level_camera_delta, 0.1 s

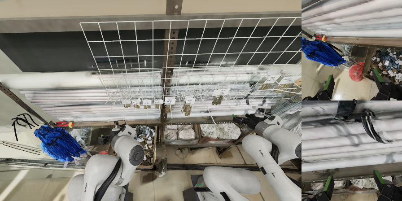R 588 674 449, -3 54 84, 100 -3 5, 88. L -257 670 316, -58 61 53, 81 38 45, 87. Camera 1370, -1 75 66, 100 1 0

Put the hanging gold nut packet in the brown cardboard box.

L533494495509497509500
